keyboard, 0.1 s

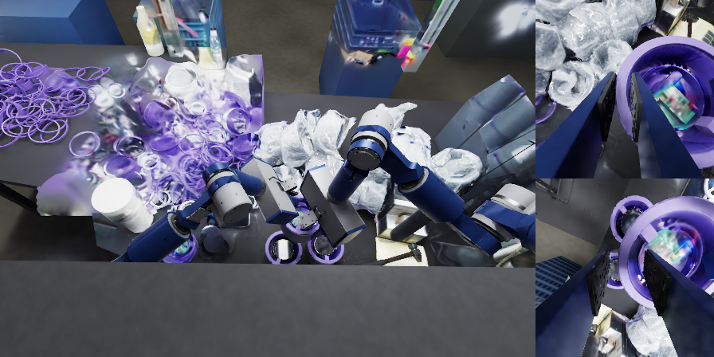R 134 619 224, -9 100 -3, -41 -1 91, 32. L 93 629 314, 56 79 25, 42 0 -91, 13. Base. Head 0 60. Camera 876, 3 86 51, 100 -3 0

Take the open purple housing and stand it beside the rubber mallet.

R> f1 x1 L> x13
